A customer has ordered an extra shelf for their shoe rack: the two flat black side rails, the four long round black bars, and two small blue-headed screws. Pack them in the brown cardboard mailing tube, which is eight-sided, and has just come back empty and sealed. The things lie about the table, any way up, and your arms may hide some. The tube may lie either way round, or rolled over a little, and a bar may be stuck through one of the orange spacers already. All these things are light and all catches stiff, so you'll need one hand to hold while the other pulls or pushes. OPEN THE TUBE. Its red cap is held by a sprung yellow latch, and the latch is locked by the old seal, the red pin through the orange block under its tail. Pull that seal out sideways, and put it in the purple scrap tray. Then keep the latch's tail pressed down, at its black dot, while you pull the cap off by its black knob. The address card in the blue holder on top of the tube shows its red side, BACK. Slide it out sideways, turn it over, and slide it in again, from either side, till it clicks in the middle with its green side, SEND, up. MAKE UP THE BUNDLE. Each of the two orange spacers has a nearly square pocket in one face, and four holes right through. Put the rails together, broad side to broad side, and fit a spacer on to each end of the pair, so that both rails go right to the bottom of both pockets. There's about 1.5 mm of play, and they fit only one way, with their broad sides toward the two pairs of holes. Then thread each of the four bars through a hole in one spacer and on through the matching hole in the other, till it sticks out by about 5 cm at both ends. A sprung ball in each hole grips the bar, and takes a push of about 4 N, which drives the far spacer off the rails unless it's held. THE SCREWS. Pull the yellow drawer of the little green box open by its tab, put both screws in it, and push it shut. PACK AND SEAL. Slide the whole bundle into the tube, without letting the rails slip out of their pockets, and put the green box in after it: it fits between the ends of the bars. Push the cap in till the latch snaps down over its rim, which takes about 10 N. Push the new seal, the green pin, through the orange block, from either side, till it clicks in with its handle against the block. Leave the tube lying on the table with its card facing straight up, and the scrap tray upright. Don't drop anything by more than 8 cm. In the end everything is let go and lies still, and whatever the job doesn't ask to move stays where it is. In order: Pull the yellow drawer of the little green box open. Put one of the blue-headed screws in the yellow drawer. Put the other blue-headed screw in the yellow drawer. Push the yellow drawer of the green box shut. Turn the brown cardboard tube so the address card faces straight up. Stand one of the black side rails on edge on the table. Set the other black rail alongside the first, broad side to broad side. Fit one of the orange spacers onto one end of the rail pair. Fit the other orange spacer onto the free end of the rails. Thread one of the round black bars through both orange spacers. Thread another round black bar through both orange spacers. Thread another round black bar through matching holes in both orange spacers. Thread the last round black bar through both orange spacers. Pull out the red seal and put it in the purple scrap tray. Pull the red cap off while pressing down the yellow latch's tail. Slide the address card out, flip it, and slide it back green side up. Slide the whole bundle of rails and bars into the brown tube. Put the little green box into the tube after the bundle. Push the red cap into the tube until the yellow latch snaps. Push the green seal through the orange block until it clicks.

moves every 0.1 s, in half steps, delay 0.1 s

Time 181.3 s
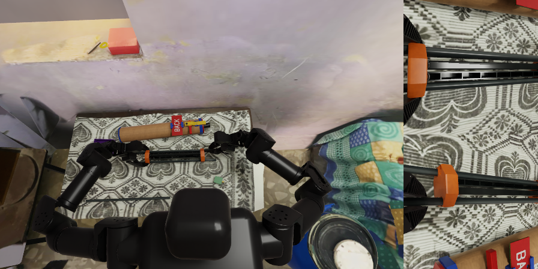C569 R510773334437578497495501600015e605715274 L428778324553585502503501400068e373703242

hold
hold
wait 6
R518482500
R536466499
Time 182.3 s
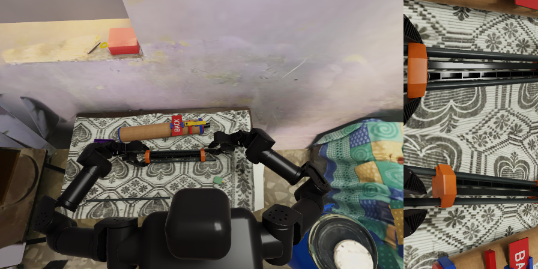C569 R510772333437578496495501600021e606714274 L428778324553585502503501400068e373703242

R511452477
R470448452
R437458427
R428474420
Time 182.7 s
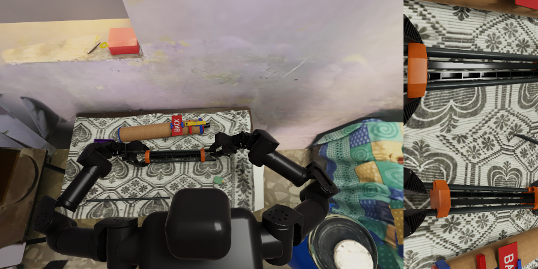C569 R508763326438578498497500600021e607713273 L428778324553585502503501400068e373703242

R417486410 L500504500
R416496408 L500506500500498500490
R416500406500496500500 L500506500
R418498408 L502508498498498498490
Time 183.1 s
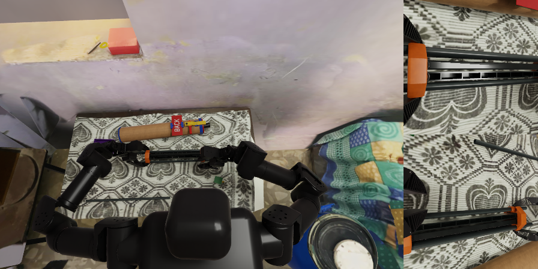C569 R492762309438579498496500600021e598721274 L428779324553585503504501400068e373703242

R417496410e419560503 L502506498
R418498408
R418504404
R420506408
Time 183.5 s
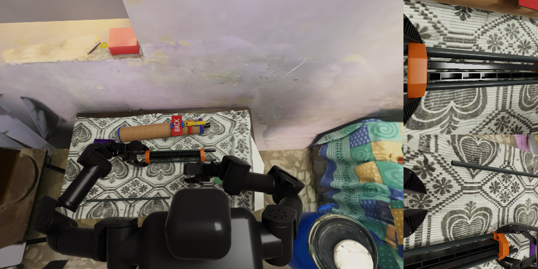C569 R477762294438579498496499600021e585730275 L428779324554584503505500400068e373703242

R428524418498498500500
R439540431e443506519
R454546455e458506509
R461546462
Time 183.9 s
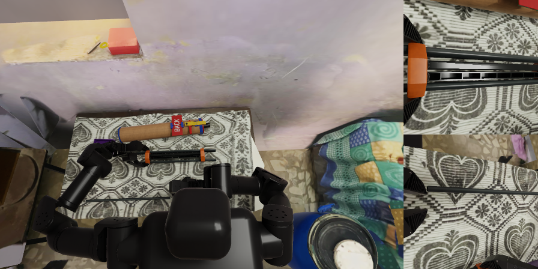C569 R462769277438579497495500600021e572735275 L428779324554584503505500400068e373703242

R475538472
R483526474
R491512489
R495504493e497496508
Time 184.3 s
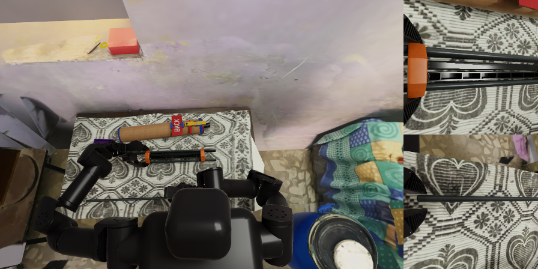C569 R459774273439579497495500600021e570736274 L428779324554584503505500400068e373703242

Re497494510
hold
hold
hold
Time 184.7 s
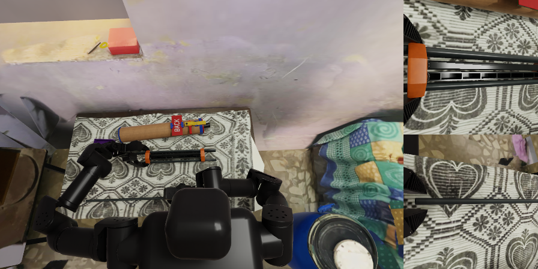C569 R459774273438579497495500600021e569736275 L428779324554584503505500400068e373703242

hold
R490514501
R480528499
R475536495
R473534492
R476528495e484494516
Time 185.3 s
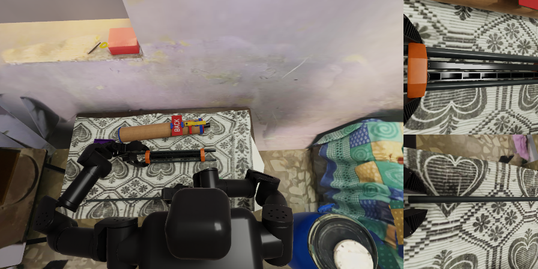C569 R455780273438579498496500600021e568735275 L428779324554584503505500400068e373703242

R482520496e485490518
R492510501500500498479
R496502497500500498479
R500502500500500498486
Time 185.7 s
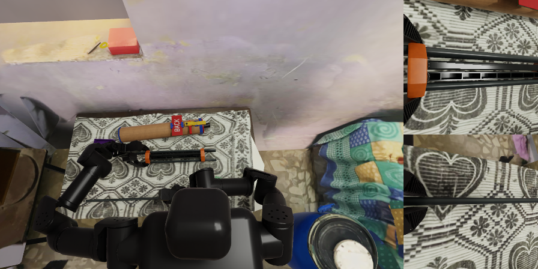C569 R452783273438579497495500600011e566735277 L428779324554584503505500400068e373703242

R502502500500500500490
R502504500500500500490
R502504500500500500490
hold
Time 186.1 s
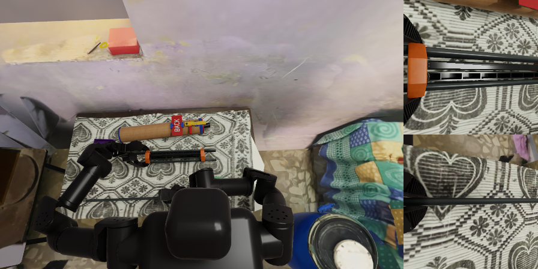C569 R451783273438578497495500600012e566735277 L428779324554584503505500400068e373703242

hold
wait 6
R508476499
R514450500
R533440510
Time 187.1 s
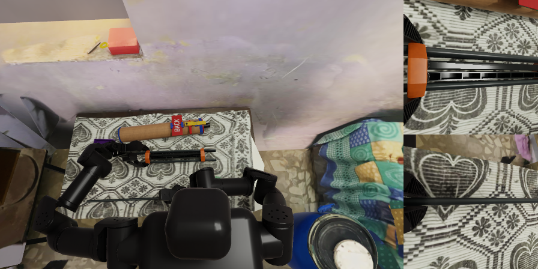C569 R454779273440580497495500600012e568734278 L428779324554584503505500400068e373703242

R550444515
R583470525e590458520
R597484531e618436522
R609494543
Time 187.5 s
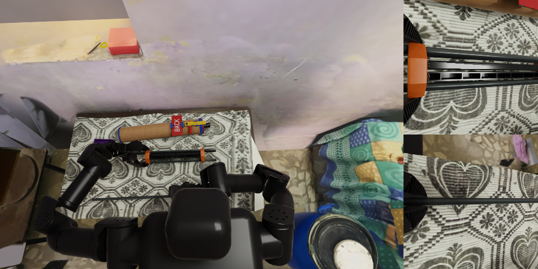C569 R470773277439579497496501600012e582727278 L428779324554584503505500400068e373703242

R607492531
R607492529
R605494530
R607496531
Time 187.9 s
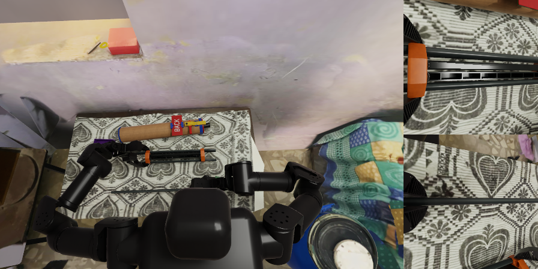C569 R492772284439579497495500600012e607710274 L428779324554584503505500400068e373703242

R607496529
R607496529
R607496531
R609498533
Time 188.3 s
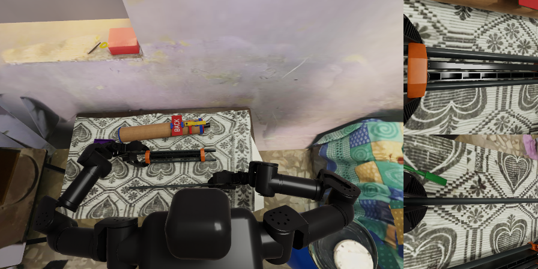C569 R514771290438579497495500600012e623692261 L428779324554584503505500400068e373703242

R609498533
R609500533
R611502531
R611502531
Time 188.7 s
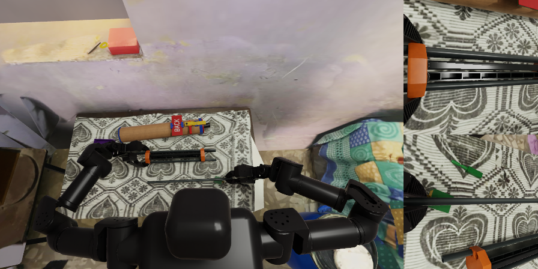C569 R536770297438579497495499600012e629679249 L428779324554584503505500400068e373703242

R611502531
R611502533
R611502533
R611502533
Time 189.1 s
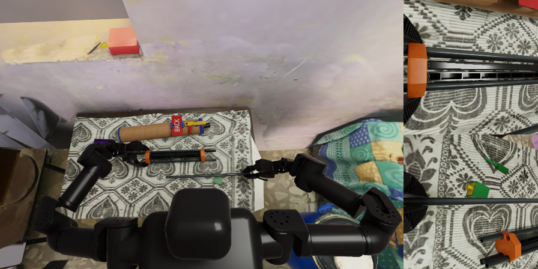C569 R559770304438579497495500600012e630673244 L428779324554584503505500400068e373703242

R613502533
R613500533
R611500533
R608500535
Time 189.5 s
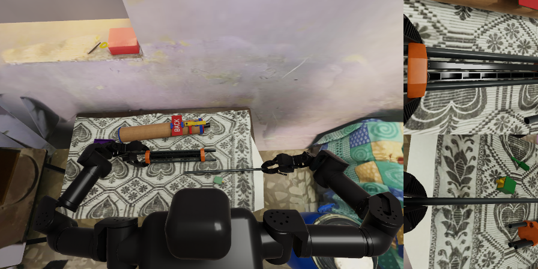C569 R582770310439579497495500600012e630673244 L428779324554584503505500400068e373703242

R606500535
R604500536
R598500539
R572502546
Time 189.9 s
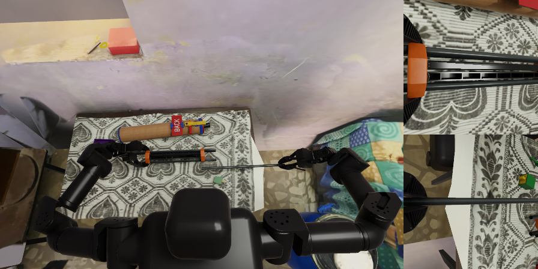C569 R601770314439579496495501600012e630677248 L428779324554584503505500400068e373703242

R548504551
R510508544504502503490
R491510535e490534513
R478510525e493526505
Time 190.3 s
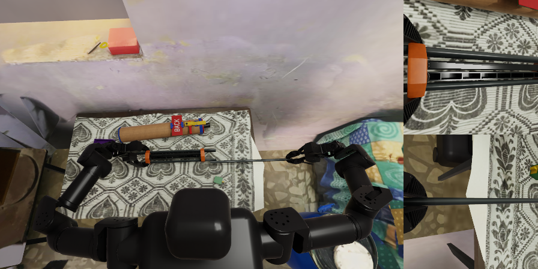C569 R609772323439579498496500600012e627685255 L428779324554584503505500400068e373703242

R474512517
R481506508
R487502504
R494500503
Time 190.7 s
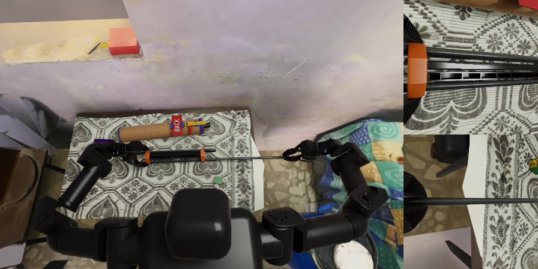C569 R607773325439579498496500600012e627688255 L428779324554584503505500400068e373703242

R494500503
R494500503
R494500501
R494500501
R494500503
R494500503
R494500503
R494500503
R494500503
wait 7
R498502500
hold
hold
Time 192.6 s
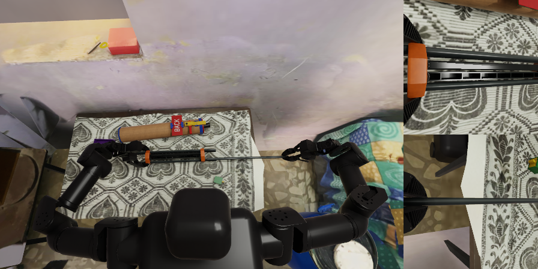C569 R606773325438578498496499600012e627688255 L428779324554584503505500400068e373703242

hold
hold
R500502500
R498504502
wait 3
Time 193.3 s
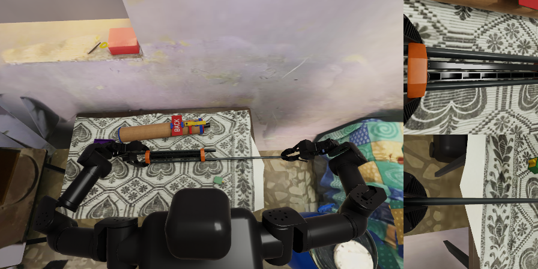C569 R605774325438578498496499600012e626688256 L428779324554584503505500400068e373704242

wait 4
L510500501
L520500503
L528498502
L528498502
L524498503
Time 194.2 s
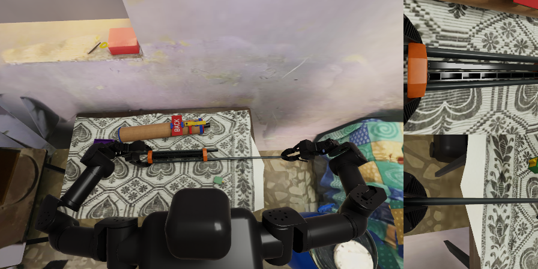C569 R605774325438578498496499600012e626688256 L432780324554584502505499400068e374705243

L520498503
L518498502
L516498502
L518498502
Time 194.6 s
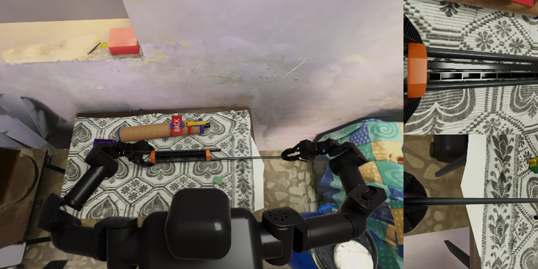C569 R605774325438579498496499600012e626688256 L435780324554584502505500400068e374706244

L520498501
L516498500
L508498501
L504498501
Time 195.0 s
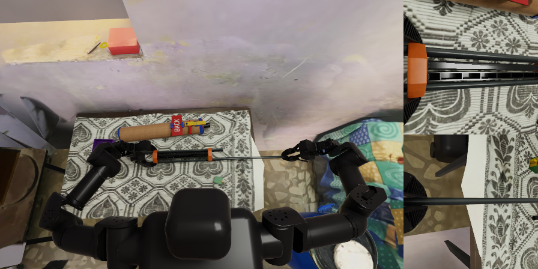C569 R606774325438579498496499600012e626688256 L438780324554584502505500400068e375707244

L504498501
L504498501
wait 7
R480498499
R460498501
R448500499
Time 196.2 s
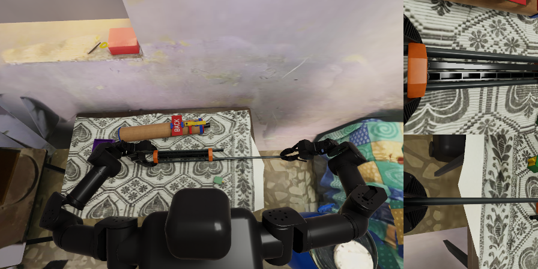C569 R603774326438579498496499600012e627687255 L438779324554584502505500400068e375707244

R446500497
R444498496 L488500500
R444498498500498500490 L478500499
R443498500 L470500498
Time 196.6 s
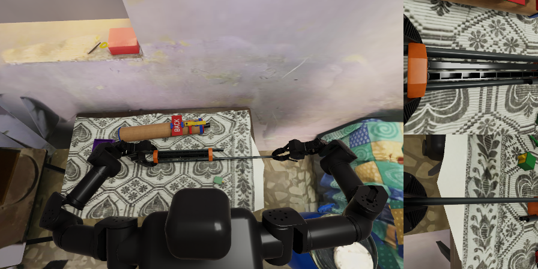C569 R590774326438579498496499600012e628685253 L437779324554584503504500400068e375707244

R443498500 L468502498
R442498498 L470502498
R440498498500498500490 L468502498
R432498497 L468500498
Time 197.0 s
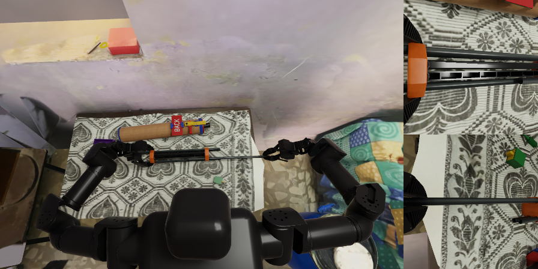C569 R578774325438579498496500600012e628684253 L433779324554584503504501400068e374705243

R426498498 L468502498
R416496497 L468502498
R416496495 L468502498
R416496495 L468500498
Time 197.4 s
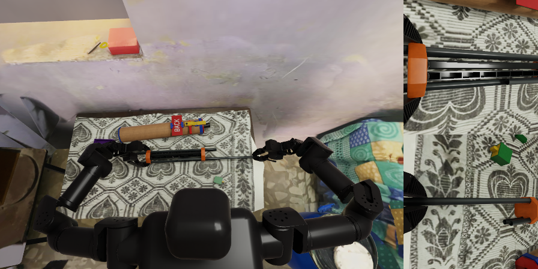C569 R563774325438579498496500600012e627686255 L427779324554584503504500400068e373703242

R416496497 L468500498
R414496496 L468500498
R416496497e486538514 L470502498
R416496497501498504490e484542516 L480502497
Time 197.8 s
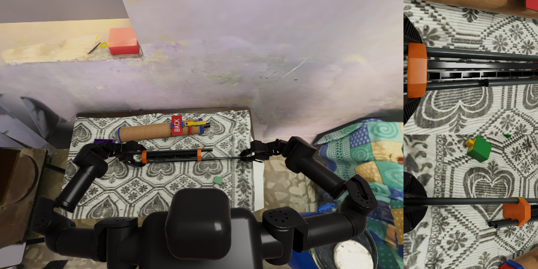C569 R547773324439579498495499600012e625690258 L423779324554584503504501400068e372702242

R416498493 L490500499
R422498494 L494500499
R428498496 L494500499
R446498497 L494500499
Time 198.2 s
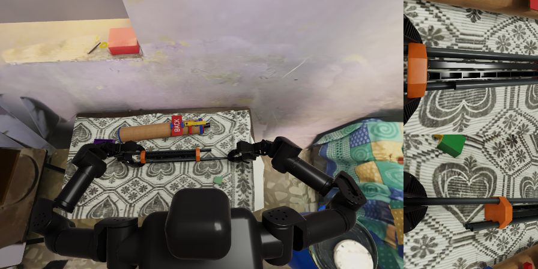C569 R531773323437578498495499600012e622697261 L422780324554584503504500400068e372701241

R462498497 L494498499
R482500500 L494498499
R492500499 L496500499
hold
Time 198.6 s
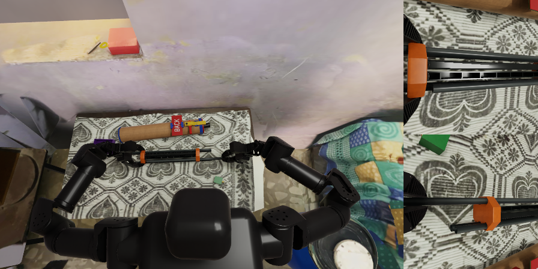C569 R527773323437578497495499600012e620699264 L422779324554584503504500400068e372701241

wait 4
L504498501
L510498499
L514498500
L516498502
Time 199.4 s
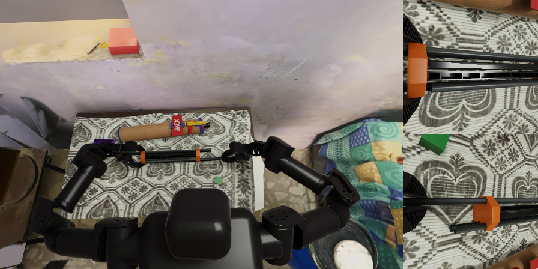C569 R527773323437578498495499600012e620699264 L422779323554584502505499400068e372701241

L520498503
L522498503
L516498502
L508498501
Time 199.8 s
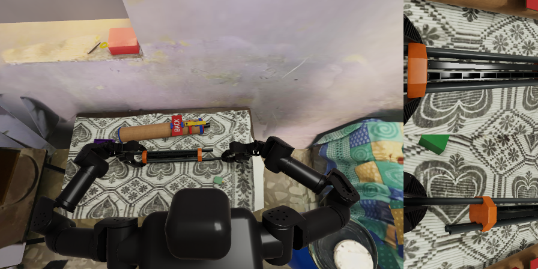C569 R526773323437578498495499600012e620699264 L424779324554584502505499400068e372702242

L508498501
L506500501
L506500501
L506500501
L506500501
L506500501
L506500501
L506498501
L504498501
hold
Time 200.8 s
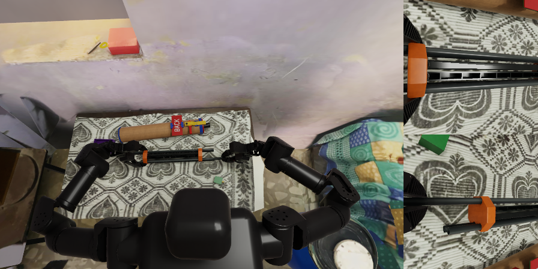C569 R526773323437578498495499600012e620699264 L425779324554584502505500400068e372702242

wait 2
L504500501
L508500499
L510500499
L508500499
L508500501
